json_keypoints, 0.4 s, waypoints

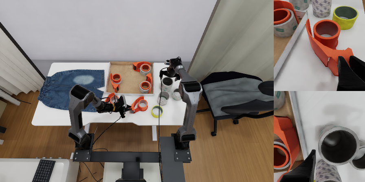R 446 -272 145, 12 -2 -99, -18 -98 0, 99. L 224 24 87, 20 -79 -57, -97 -24 0, 12. Camera -163 -19 1061, 48 -1 -88, 0 -100 1
{"right": {"points": [432.2, -269.9, 263.9, 456.9, -213.6, 144.9, 435.3, -331.0, 144.7]}, "left": {"points": [200.1, 118.9, 155.7, 208.4, 19.7, 86.8, 239.7, 27.5, 87.0]}}

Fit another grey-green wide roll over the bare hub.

{"right": {"points": [430.2, -270.1, 242.8, 455.3, -213.7, 123.7, 433.8, -331.4, 123.5]}, "left": {"points": [200.1, 118.9, 155.8, 208.4, 19.8, 86.8, 239.4, 27.4, 87.0]}}
